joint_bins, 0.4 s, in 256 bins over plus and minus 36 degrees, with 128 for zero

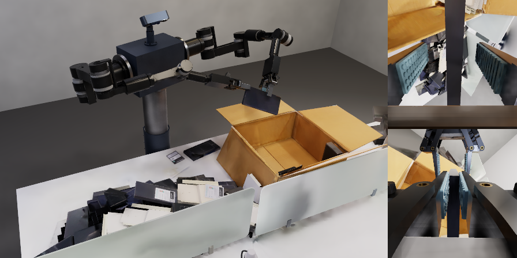R joints 11 86 -83 55 29 8, 461 241 478, 51 81 -30, 75 -24 62, 11. L joints -16 12 -89 52 -73 107, 524 323 426, 38 -63 -68, 75 -22 62, 56. Camera 1503 -1044 1344, -61 55 -56, 67 75 0

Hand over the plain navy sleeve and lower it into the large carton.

128 128 128 128 128 128 21 128 128 128 128 128 128 19
